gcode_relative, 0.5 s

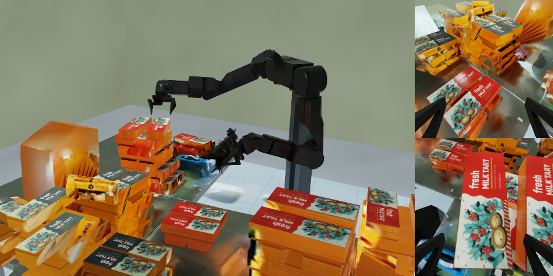R 566 -311 390, 29 65 -70, 91 -40 0, 99. L 439 213 312, 93 -3 -38, -3 -100 1, 99. Camera 1048 1675 984, -33 -88 -34, -94 35 0

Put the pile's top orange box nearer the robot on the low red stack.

T1 G91 G1 X-5.7 Y7.4 Z-31.3 A0.3 B0.1 C-0.2 S99.3
